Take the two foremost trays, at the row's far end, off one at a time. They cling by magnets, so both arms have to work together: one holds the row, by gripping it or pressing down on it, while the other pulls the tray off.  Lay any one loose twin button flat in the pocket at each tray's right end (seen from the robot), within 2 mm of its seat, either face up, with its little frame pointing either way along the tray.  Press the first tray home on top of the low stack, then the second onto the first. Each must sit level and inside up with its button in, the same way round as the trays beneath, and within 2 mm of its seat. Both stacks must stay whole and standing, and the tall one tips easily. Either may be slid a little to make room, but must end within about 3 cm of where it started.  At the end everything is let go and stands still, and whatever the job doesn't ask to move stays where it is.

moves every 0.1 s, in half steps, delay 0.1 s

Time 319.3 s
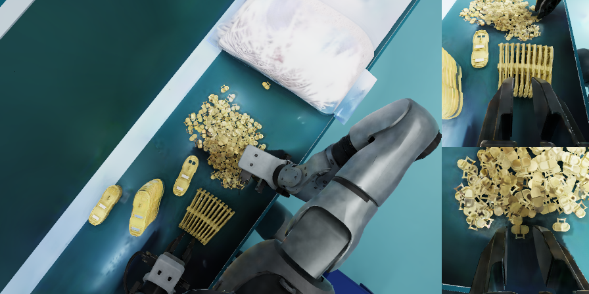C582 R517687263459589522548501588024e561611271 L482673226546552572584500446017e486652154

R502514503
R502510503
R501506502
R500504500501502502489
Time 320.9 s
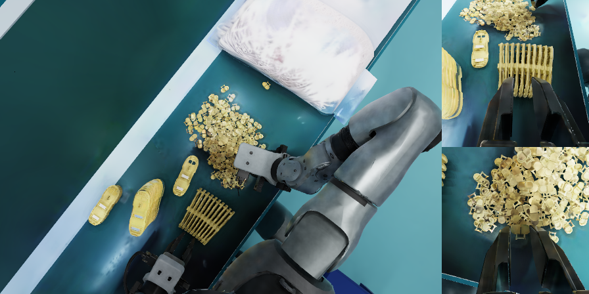C582 R513681264455588516533500595018e557603273 L482673226546552572584500446017e486652154

R469500500498456497500
R469502500499456498500
R468500502499456498500
R468500502502456499500
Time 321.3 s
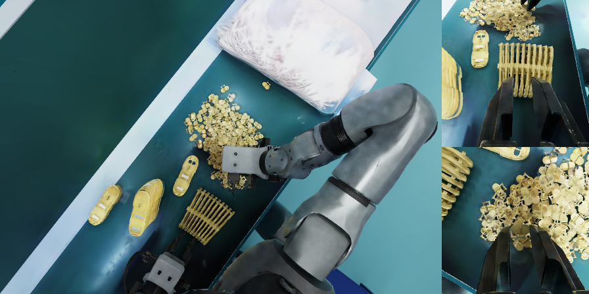C582 R508681263453588503510502599018e556603274 L482673226546552572584500446017e486652154

R467500504502456499500
R467500504502454499500
R467498507502454499500
R466498510503456501500
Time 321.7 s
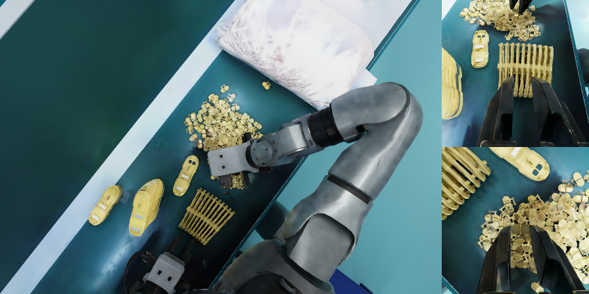C582 R501681263454588488479503598018e554607276 L482673226546552572584500446017e486652154

R466498510503456501500
R466498510503456501500
R468498509504456500500
R468498509504456500500
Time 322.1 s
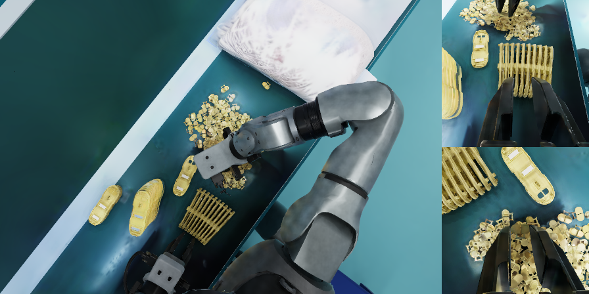C582 R495681263459588475453503588018e550612278 L482673226546552572584500446017e486652154

R466498510503456501500
R464498511503456501500
R463496509501456502500
R463496509502456503500
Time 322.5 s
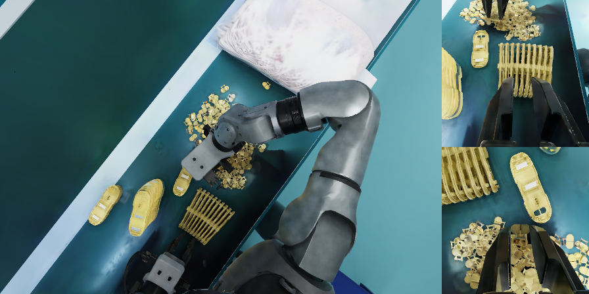C582 R490681263468588465431503572018e544617280 L482673226546552572584500446017e486652154

R463496509502456503500
R464502511502460503500
R469506510502466503500
R478502510502478503500
